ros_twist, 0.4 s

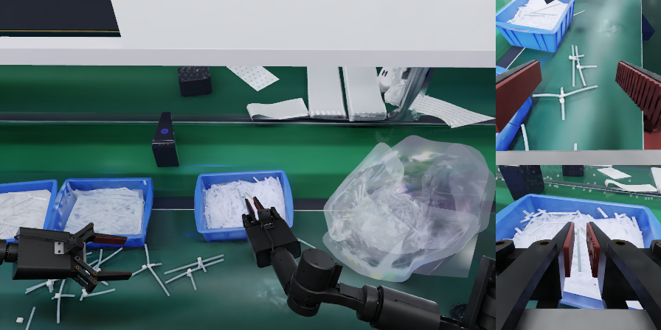R 610 65 99, 86 28 -43, 32 -95 1, 14. L 429 335 142, 27 -78 -57, -94 -33 0, 79. Camera 27 46 973, 63 3 -78, 4 -100 -1

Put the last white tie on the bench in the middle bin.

right_twist: {linear: {x: -0.048, y: -0.088, z: 0.024}, angular: {x: -0.26, y: 0.58, z: 0.31}}
right_gripper: {position: 0.026}
left_twist: {linear: {x: 0.000, y: 0.000, z: 0.000}, angular: {x: 0.00, y: 0.00, z: 0.00}}
left_gripper: {position: 0.081}
